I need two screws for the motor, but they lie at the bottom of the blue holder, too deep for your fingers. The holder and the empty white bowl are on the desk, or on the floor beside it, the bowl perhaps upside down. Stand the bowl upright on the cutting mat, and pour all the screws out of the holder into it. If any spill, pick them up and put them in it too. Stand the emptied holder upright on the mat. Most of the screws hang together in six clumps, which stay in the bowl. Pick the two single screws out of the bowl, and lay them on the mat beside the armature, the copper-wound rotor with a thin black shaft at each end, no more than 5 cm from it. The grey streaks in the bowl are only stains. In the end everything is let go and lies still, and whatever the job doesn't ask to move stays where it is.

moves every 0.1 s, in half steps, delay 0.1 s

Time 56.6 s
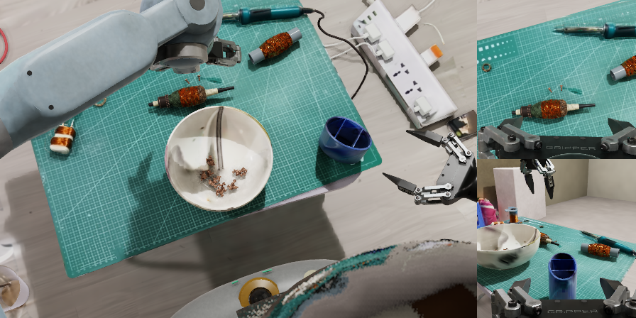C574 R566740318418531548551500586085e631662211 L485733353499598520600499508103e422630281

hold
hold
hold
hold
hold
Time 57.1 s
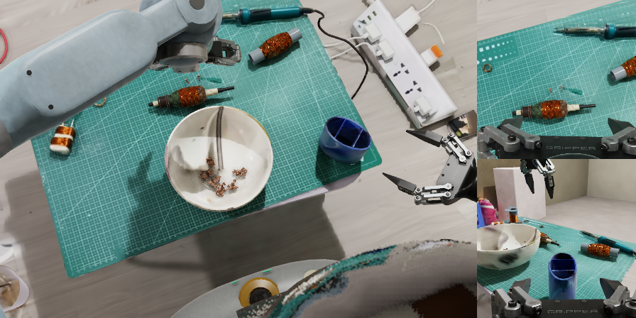C574 R566740318418531548551500586085e631662211 L485733353499598520600499508103e422630281

hold
hold
hold
hold
hold
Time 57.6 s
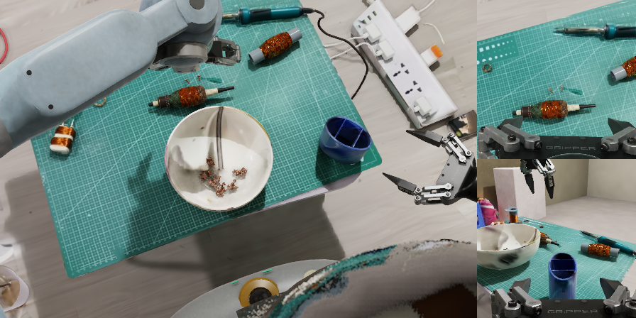C574 R566740318418531548551500586085e631662211 L485733353499598520600499508103e422630281

done
